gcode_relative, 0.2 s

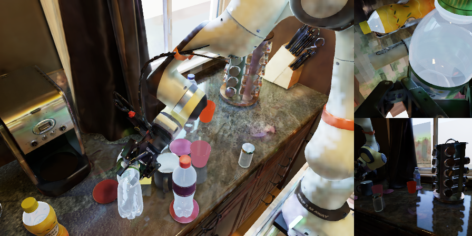R 393 378 156, -16 92 -35, -29 -38 -88, 58. Camera -7 548 749, 55 -50 -66, -67 -74 0

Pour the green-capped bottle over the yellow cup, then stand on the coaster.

G91 G1 X16.3 Y6.0 Z4.3 A-0.5 B-16.3 C6.6 S17.4
